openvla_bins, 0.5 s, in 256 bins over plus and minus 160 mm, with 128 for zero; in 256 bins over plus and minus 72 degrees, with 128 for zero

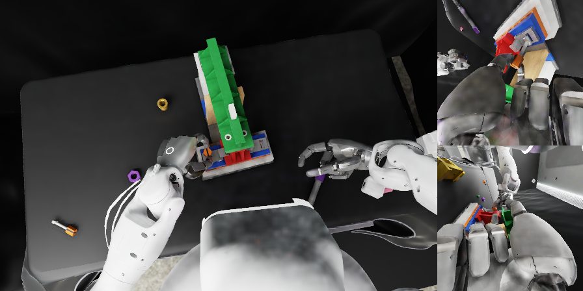R 217 59 893, -89 46 -3, 24 40 -88, 36, tips -46 -73 197, -42 -118 197, -23 -78 94, -2 -80 88, 17 -86 79. L -27 20 978, 48 6 88, -28 -94 21, 17, tips -49 83 188, -49 111 190, -27 82 91, -7 83 86, 12 89 76. Camera 1101, 0 -23 -97

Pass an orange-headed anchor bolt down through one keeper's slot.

128 128 128 128 128 128 105 128 128 128 128 128 128 128 128 128 128 128 128 128 128 128 128 129 131 128 128 128 24 128 128 128 128 128 128 128 128 128 128 128 128 128 128 128
